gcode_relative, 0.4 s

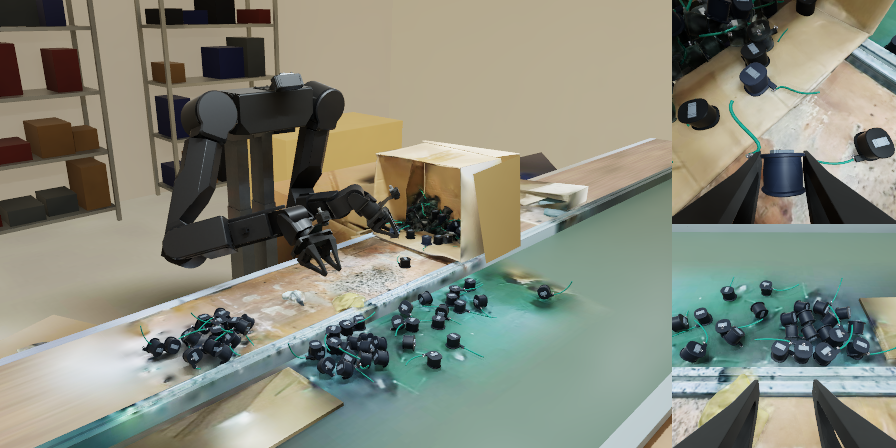R 466 -165 126, 85 0 -53, 0 -100 1, 41. L 301 244 70, 51 53 -68, 72 -69 0, 32. Camera 1408 -997 700, -70 63 -34, 67 74 0

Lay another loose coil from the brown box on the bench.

T1 G91 G1 X0.0 Y0.0 Z0.0 A0.0 B0.0 C0.0 S42.2
T2 G91 G1 X16.2 Y-35.5 Z-10.1 A0.3 B0.0 C-4.8 S0.0
